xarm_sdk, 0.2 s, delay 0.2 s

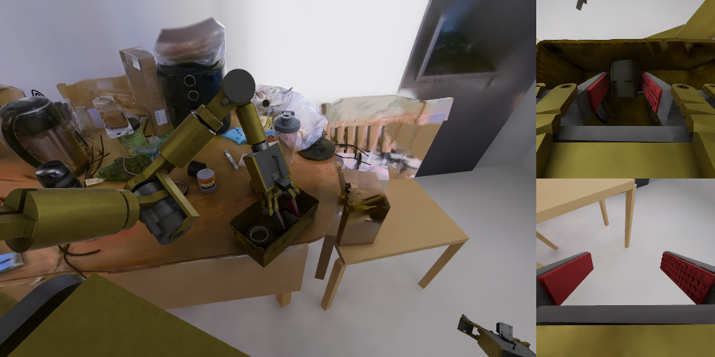R 553 -435 -235, 72 -4 -69, -2 -100 4, 83. L 473 151 48, -18 -46 -87, -93 36 1, 47. Base. Head 24 42. Camera 53 23 578, 68 30 -66, 41 -91 0
right.set_servo_cartesian([552.7, -434.6, -235.4, 177.0, -46.1, 1.3])
right.set_gripper_position(850)
left.set_servo_cartesian([472.5, 151.0, 47.9, 179.6, -29.9, -110.6])
left.set_gripper_position(486)
base.move(0.0, 0.0, 0.0)
head.move(23.7, 41.9)

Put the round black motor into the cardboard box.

left.set_servo_cartesian([472.5, 152.3, 49.1, 179.5, -29.7, -110.6])
left.set_gripper_position(504)
head.move(23.6, 41.9)
